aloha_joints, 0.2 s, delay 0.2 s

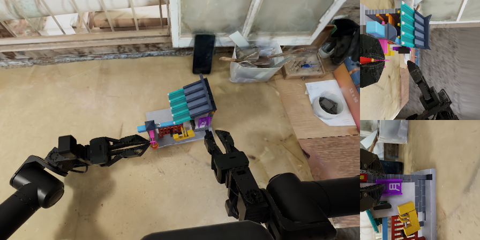R joints -53 -62 83 -157 96 -6 87, 370 -103 138, 86 11 -50, -12 99 1, 14. L joints -7 68 -37 -107 55 -23 -50, 354 104 120, 13 -99 0, -99 -13 -1, 3. Camera 164 16 718, 40 -3 -91, -7 -100 0
[-0.130, 1.194, -0.646, -1.875, 0.964, -0.407, -0.867, 0.03, -0.917, -1.088, 1.443, -2.732, 1.673, -0.103, 1.520, 0.15]

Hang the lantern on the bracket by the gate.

[-0.126, 1.195, -0.645, -1.877, 0.963, -0.409, -0.865, 0.15, -0.917, -1.088, 1.443, -2.732, 1.673, -0.103, 1.520, 0.16]
